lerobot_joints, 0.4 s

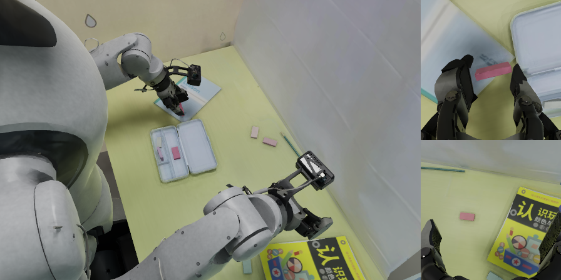R joints -88 -78 92 -126 -77 -3 65, 457 -243 206, 79 12 -60, 16 -99 1, 121. L joints 99 -87 -96 -117 79 -24 -75, 332 252 52, 39 -15 -91, -34 -94 1, 41. Camera 149 -425 859, 23 53 -82, 92 -39 0
{"right_j1.pos": -88.3, "right_j2.pos": -78.3, "right_j3.pos": 92.0, "right_j4.pos": -125.8, "right_j5.pos": -76.9, "right_j6.pos": -2.9, "right_j7.pos": 64.8, "right_grip.pos": 100, "left_j1.pos": 99.0, "left_j2.pos": -87.2, "left_j3.pos": -96.1, "left_j4.pos": -116.9, "left_j5.pos": 79.0, "left_j6.pos": -24.4, "left_j7.pos": -75.1, "left_grip.pos": 34}

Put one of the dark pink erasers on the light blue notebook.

{"right_j1.pos": -88.3, "right_j2.pos": -78.3, "right_j3.pos": 92.0, "right_j4.pos": -125.8, "right_j5.pos": -76.9, "right_j6.pos": -2.9, "right_j7.pos": 64.8, "right_grip.pos": 100, "left_j1.pos": 97.6, "left_j2.pos": -85.0, "left_j3.pos": -96.8, "left_j4.pos": -113.0, "left_j5.pos": 78.2, "left_j6.pos": -24.7, "left_j7.pos": -72.6, "left_grip.pos": 24}
